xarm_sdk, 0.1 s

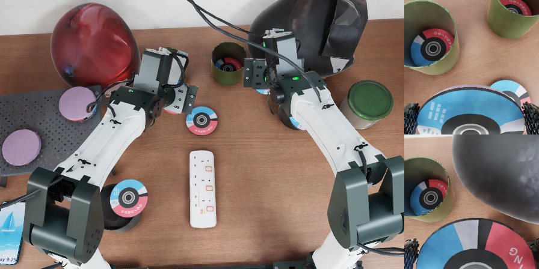R 493 -169 171, 67 -3 -74, -4 -100 0, 88. L 457 69 150, 54 -25 -80, -39 -92 3, 88. Camera 42 10 909, 36 0 -93, -4 -100 -1
right.set_servo_cartesian([493.2, -169.4, 170.8, -179.8, -41.9, -2.6])
right.set_gripper_position(823)
left.set_servo_cartesian([456.6, 69.0, 150.2, 178.1, -36.9, -21.8])
left.set_gripper_position(823)

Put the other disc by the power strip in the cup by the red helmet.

right.set_servo_cartesian([523.6, -104.5, 166.7, -180.1, -44.5, 9.2])
right.set_gripper_position(674)
left.set_servo_cartesian([511.0, 104.7, 162.5, 179.4, -41.9, -6.3])
left.set_gripper_position(674)
